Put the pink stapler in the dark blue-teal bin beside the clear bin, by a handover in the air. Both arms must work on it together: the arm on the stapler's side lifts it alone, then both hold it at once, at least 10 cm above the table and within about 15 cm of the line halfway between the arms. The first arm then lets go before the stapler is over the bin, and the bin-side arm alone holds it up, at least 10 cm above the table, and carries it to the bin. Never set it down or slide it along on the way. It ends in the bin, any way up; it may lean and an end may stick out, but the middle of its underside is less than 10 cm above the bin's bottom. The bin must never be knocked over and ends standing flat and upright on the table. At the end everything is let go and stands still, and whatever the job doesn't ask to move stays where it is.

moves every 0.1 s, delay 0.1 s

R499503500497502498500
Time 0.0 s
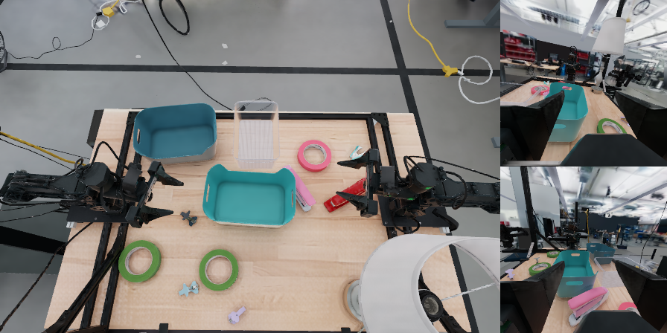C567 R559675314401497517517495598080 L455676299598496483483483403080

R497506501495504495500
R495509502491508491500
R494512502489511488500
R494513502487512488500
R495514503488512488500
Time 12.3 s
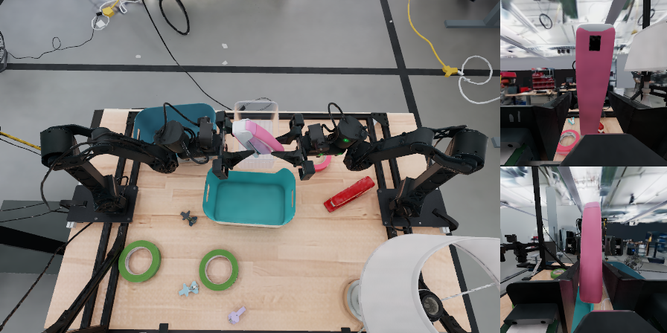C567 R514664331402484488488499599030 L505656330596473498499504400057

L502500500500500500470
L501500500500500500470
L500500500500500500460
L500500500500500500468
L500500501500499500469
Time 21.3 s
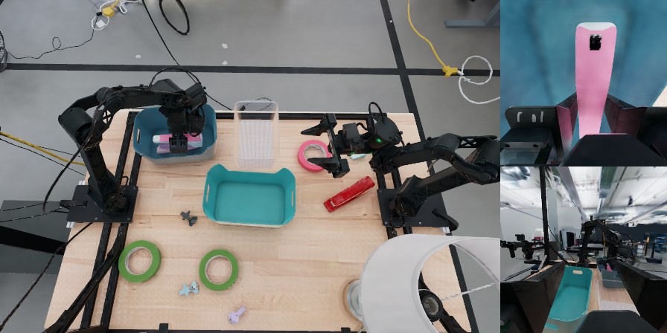C567 R538667334402483488488499599078 L438719365485599496511497401039

L500500500500500500518
L500493500500500500510
L500485500
L500468501500500499500
L500456500500500497500
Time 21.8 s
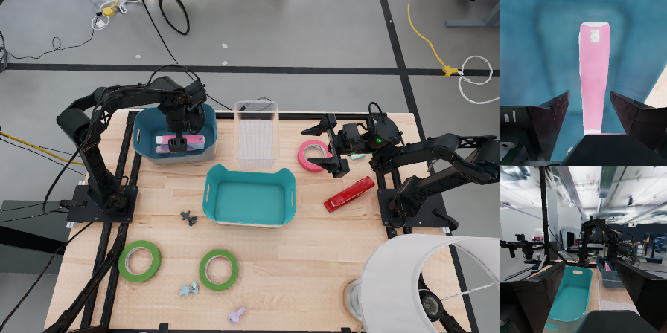C567 R538667334402483488488499599078 L438715365485599496512498401063

L501448500501500493500
L501447500501500490500
L501457501501499491500
L501468500501500494500
L500484500
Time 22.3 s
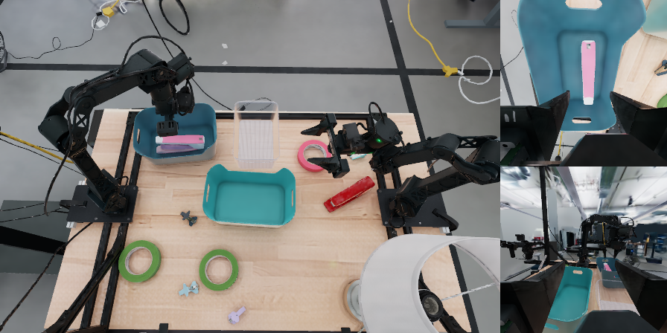C567 R538667334402483488488499599078 L438692365496600496512497401063

L500494501
hold
hold
hold
hold
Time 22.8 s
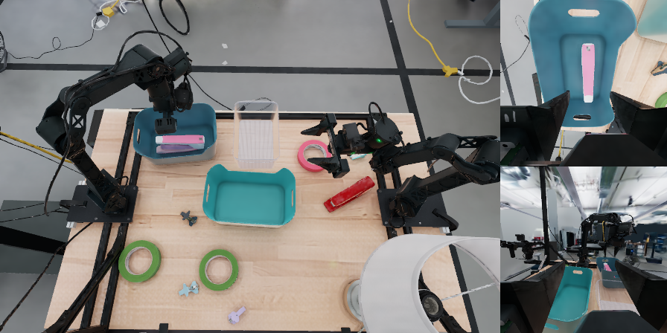C567 R538667334402483488488499599078 L439689365498600497512497401063

hold
hold
hold
hold
hold
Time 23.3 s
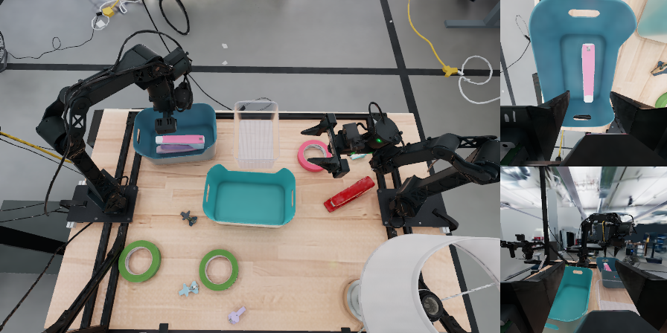C567 R538667334402483488488499599078 L439689365498600497512497401063

hold
hold
hold
hold
hold
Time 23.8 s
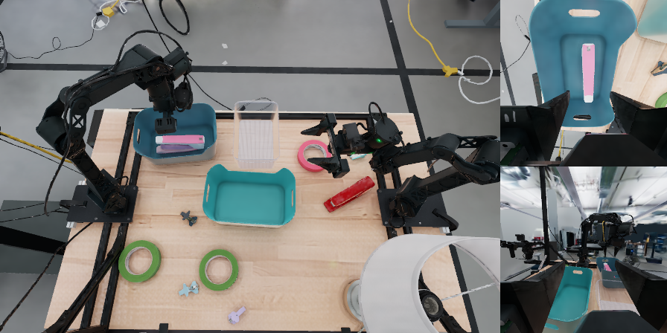C567 R538667334402483488488499599078 L439689365498600497512497401063

done
